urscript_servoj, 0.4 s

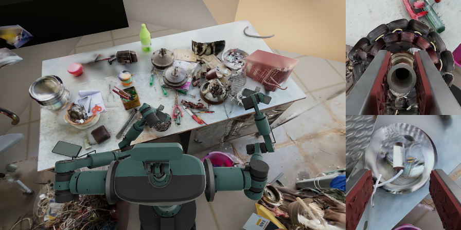R joints 145 -64 65 93 16 -105 -137, 541 -572 186, 57 -28 -77, -45 -90 -1, 39. L joints -116 -127 147 -100 11 122 -24, 418 13 176, 37 -24 -90, -54 -84 0, 14. Camera -138 -47 1189, 48 -1 -88, -2 -100 0
servoj([2.5242, -1.1088, 1.1291, 1.6253, 0.2873, -1.8272, -2.3972]) # right
rq_move(139) # right
servoj([-2.0281, -2.2162, 2.5572, -1.7509, 0.1870, 2.1218, -0.4228]) # left
rq_move(214) # left

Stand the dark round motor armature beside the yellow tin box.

rq_move(142) # right
servoj([-2.1744, -2.2477, 2.4251, -1.7169, 0.1416, 2.1553, -0.3641]) # left
rq_move(255) # left
